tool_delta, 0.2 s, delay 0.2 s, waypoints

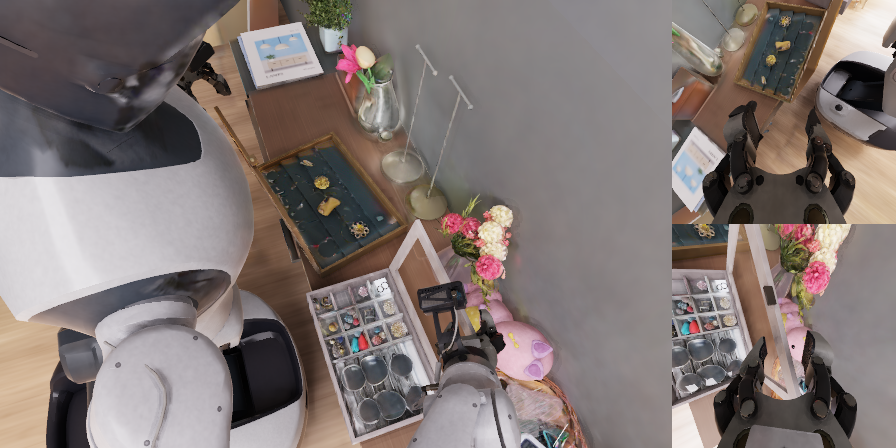R 229 742 238, 26 64 72, 90 -43 5, 51. L -278 740 762, 67 65 -36, -58 16 -80, 63. Camera 978, 0 86 51, 100 0 0

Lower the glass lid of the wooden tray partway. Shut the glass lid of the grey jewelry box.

R505472486500500500490 L517513517500500499501
